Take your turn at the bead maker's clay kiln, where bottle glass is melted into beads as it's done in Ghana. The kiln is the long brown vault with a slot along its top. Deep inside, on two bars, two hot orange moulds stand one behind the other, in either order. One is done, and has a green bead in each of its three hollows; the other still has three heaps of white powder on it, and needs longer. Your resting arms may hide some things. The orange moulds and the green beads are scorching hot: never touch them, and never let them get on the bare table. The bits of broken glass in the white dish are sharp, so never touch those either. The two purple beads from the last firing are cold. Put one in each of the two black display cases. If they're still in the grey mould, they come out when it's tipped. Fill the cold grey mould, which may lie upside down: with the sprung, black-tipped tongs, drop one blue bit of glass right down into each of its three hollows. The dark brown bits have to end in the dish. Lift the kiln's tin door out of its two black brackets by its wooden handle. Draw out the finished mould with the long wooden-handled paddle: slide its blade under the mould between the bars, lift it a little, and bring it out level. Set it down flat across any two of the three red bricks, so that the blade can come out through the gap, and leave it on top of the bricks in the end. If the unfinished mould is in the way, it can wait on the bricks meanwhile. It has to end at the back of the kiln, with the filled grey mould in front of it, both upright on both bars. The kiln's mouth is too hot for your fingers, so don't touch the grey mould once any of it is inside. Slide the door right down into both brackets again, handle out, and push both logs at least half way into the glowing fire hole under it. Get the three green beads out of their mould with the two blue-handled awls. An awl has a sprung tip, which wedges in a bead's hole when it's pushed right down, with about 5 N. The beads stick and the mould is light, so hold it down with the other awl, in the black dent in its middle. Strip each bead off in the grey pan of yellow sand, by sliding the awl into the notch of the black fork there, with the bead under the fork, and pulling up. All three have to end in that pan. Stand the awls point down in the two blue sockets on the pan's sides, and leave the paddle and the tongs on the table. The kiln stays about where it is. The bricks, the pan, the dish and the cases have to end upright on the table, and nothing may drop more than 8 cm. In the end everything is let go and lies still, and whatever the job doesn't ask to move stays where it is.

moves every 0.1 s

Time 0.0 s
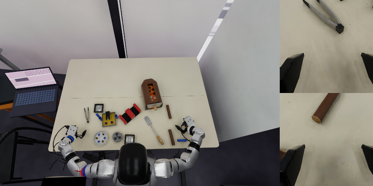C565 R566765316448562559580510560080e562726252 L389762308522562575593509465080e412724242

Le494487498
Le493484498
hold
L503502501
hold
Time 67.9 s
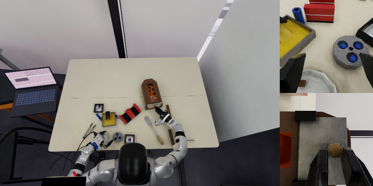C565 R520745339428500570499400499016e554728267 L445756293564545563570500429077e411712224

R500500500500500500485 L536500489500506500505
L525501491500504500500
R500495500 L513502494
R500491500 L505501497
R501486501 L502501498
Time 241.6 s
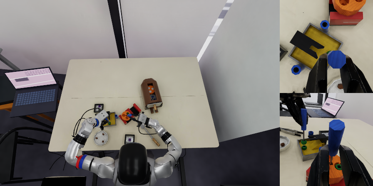C565 R476736321405503532531485594015e547733268 L441744316543583536565499424015e409703259

R500494500 L495499503
R500496500 L495500502
R500498500 L497500501
L498500501
L498500501
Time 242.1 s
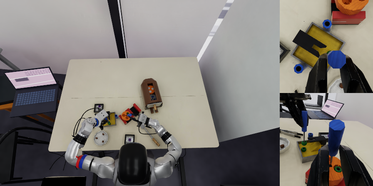C565 R475735321405501532531484594015e547733268 L440744316542583537566500425015e410703259

hold
hold
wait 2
L498501506
L496503511
L495504515
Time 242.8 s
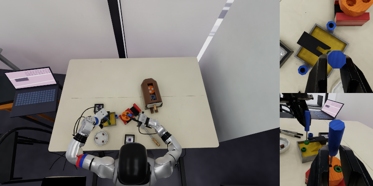C565 R475735321405501532531484594015e547733268 L439744318542583537566501425015e410704261

L495504514
L496503515
L496503515
L497503511
L498502506
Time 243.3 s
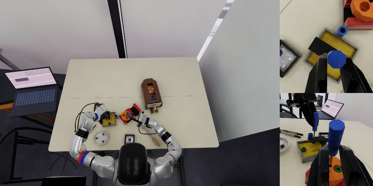C565 R475735321405501532531484594015e547733268 L438745325542583537566500425015e412705266

L500497501
L501492500
L501488499
L501485499
L500483500
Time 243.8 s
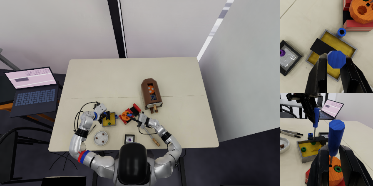C565 R475735321405501532531484594015e547733268 L438740326542583537566500425015e413704267

L500483500
L493487499
L486489498
L477494498501499500490
L472497499501498499490
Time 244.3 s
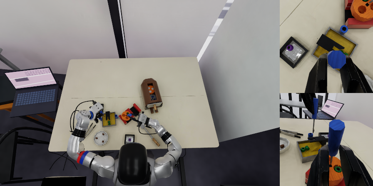C565 R475735321405501532531484594015e547733268 L432735325541583537567500425015e412700265

L472502499501498499490
L475503500501497500490
L484508500
L492510501
L498507501
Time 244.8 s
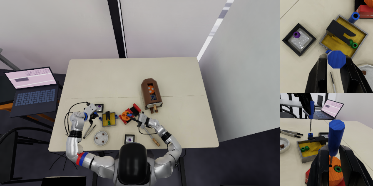C565 R475735321405501532531484594015e547733268 L423738324540584538569500428015e411701263

L500502502
L502499502
L502499501
L502499501
L502499501
L502499501
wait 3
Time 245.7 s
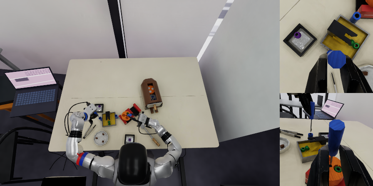C565 R475735321405501532531484594015e547733268 L423739325540583539569501428015e411701263

L501503500500499499490
L501506501
L500506500
L500506500
L500507500
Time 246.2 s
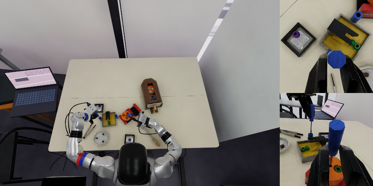C565 R475735321405501532531484594015e547733268 L423741325540583539570500428015e411702263

L501506501
L501506501
L500507500
L500506500
L501506501
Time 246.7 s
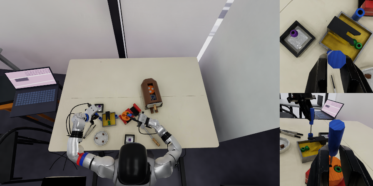C565 R475735321405501532531484594015e547733268 L423744325540583539570500428015e411704263

L501506501
L500506501
L500506500
L500507501
L500505501
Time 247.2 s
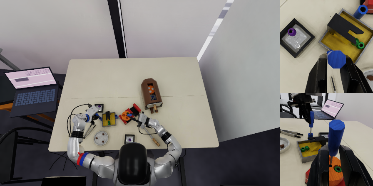C565 R475735321405501532531484594015e547733268 L423747325540583539570500428015e411705263

L500505501
L500507500
L500507500
L500503501
hold
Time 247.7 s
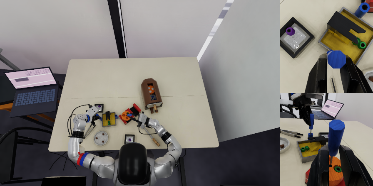C565 R475735321405501532531484594015e547733268 L423749325540583539570500428015e411706263

hold
L500500500
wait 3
L499500500500500500520
L499500500500500500520
L500500499499500500515
